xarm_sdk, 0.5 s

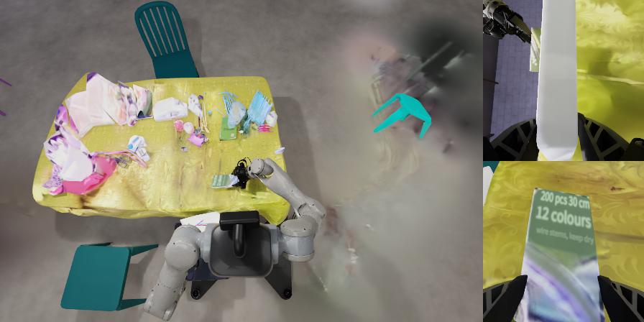R 348 33 50, -1 64 -76, 100 1 0, 64. L 53 279 -44, 94 -35 -3, -3 1 -100, 26. Camera -19 -15 1275, 37 0 -93, -5 -100 -2
right.set_servo_cartesian([347.8, 33.5, 49.9, -179.8, -40.1, 90.5])
right.set_gripper_position(664)
left.set_servo_cartesian([52.5, 278.9, -44.4, -92.0, -0.2, -110.5])
left.set_gripper_position(272)

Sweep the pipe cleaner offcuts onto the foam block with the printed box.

right.set_servo_cartesian([355.4, 26.7, 49.3, -179.7, -40.0, 90.3])
right.set_gripper_position(244)
left.set_servo_cartesian([46.9, 293.9, -21.7, -91.5, -0.4, -108.7])
left.set_gripper_position(0)
